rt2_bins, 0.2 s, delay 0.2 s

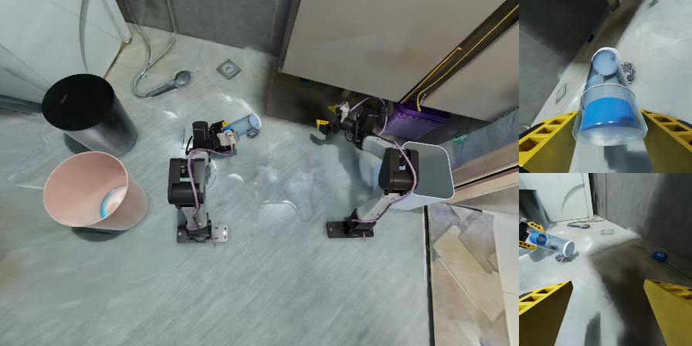R 480 -214 148, 62 74 -27, 77 -64 0, 94. L 417 205 84, 64 -62 -46, -75 -36 -56, 71. Camera -119 185 1045, 34 -10 -93, -4 -99 10

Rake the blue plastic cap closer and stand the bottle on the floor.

0 124 135 129 129 126 142 1 130 119 136 124 125 117 120
